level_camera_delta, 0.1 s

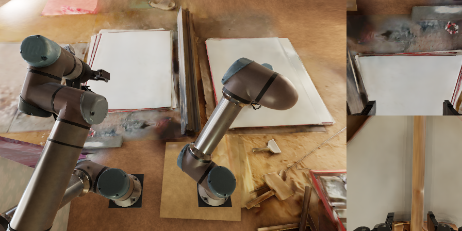R 502 1032 717, 4 100 2, -69 1 72, 47. L -332 550 496, -1 87 49, -100 0 -1, 88. Camera 1069, -2 86 51, 100 2 0

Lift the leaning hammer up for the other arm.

R514422427500498501500
